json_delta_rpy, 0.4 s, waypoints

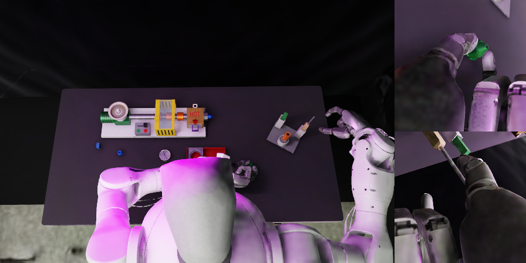R 436 -474 193, 26 44 -86, -84 54 2, 54, tips -55 -62 202, -52 -126 202, -28 -77 98, -6 -78 91, 12 -85 82. L 323 -208 46, 68 -68 -28, -70 -71 5, 15, tips -43 85 193, -44 110 194, -26 79 99, -6 81 93, 13 87 83. Camera 22 17 1262, 35 -1 -94, -3 -100 0

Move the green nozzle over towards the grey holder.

{"right": {"position": {"x": 0.1, "y": 0.0, "z": 0.1}, "rotation": {"roll": 0.0, "pitch": 0.1, "yaw": 0.0}, "grip": 0.59, "thumb": {"thumb_x": 0.4, "thumb_y": -0.9, "thumb_z": -0.1}, "index": {"index_x": 0.5, "index_y": 1.2, "index_z": -0.1}}, "left": {"position": {"x": -6.9, "y": -1.2, "z": -7.0}, "rotation": {"roll": 1.0, "pitch": 2.1, "yaw": -1.0}, "grip": 0.00, "thumb": {"thumb_x": -0.2, "thumb_y": -0.4, "thumb_z": 0.2}, "middle": {"middle_x": 0.0, "middle_y": -0.1, "middle_z": 0.1}, "ring": {"ring_x": 0.0, "ring_y": -0.1, "ring_z": 0.1}}}
